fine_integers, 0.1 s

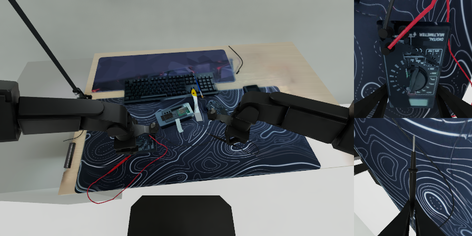R 431 -161 80, -24 11 -96, 88 -40 -27, 7. L 429 186 63, -3 -3 -100, -99 -15 3, 66. Base. Camera 221 25 601, 51 0 -86, 0 -100 0
43115,-16143,7957,-24437,-15734,2079,653,42930,18575,6322,23555,-20228,-67,6611,0,0,0

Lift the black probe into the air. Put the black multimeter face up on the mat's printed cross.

43120,-11738,9010,-24416,-14741,2395,0,46119,22869,5984,23136,-21036,-80,5414,0,1,-2
